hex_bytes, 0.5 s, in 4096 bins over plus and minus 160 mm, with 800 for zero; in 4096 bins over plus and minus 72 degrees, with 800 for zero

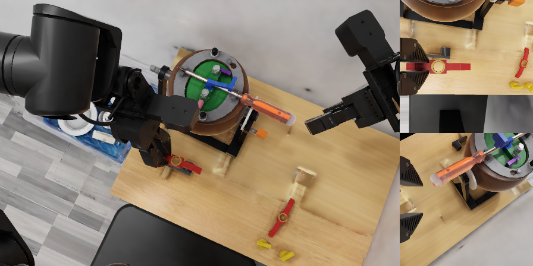R 232 647 175, -25 97 4, 84 19 51, 43. L -77 707 115, 19 95 -25, -35 -18 -92, 12. Camera 884, 0 97 23, 100 0 0

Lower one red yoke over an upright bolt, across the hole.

8008008008008008009879C549F36B8A48937B8FFF
